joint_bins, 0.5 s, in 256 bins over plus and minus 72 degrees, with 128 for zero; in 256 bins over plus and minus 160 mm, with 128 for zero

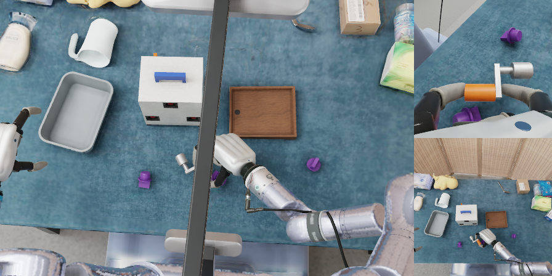R joints 45 -104 9 -90 -60 47 -21, 285 27 53, -38 58 -72, 83 56 0, 42, tips 2 97 118, -10 133 140, -17 88 82, -34 80 76, -54 84 76. L joints 2 -62 1 -109 92 91 11, 280 358 228, 45 -48 -75, 89 15 43, 94, tips -7 75 142, 4 159 146, 12 80 78, 30 77 73, 48 81 67. Camera 2 -10 1221, 30 3 -95, 9 -100 0

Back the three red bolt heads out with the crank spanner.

130 105 135 141 146 143 113 0 128 128 128 128 128 128 128 128 128 128 128 128 128 128 128 128 128 128 128 128 128 128 255 128 128 128 128 128 128 128 128 128 128 128 128 128 128 128
